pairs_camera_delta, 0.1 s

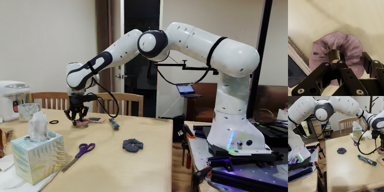R -393 159 901, -5 97 22, -65 14 -74, 35. Camera 387, 2 -98 -22

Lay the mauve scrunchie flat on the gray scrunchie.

position x=+32 y=-39 z=-27 rotation rx=-0.5 ry=+3.3 rz=-0.8 grip=-35
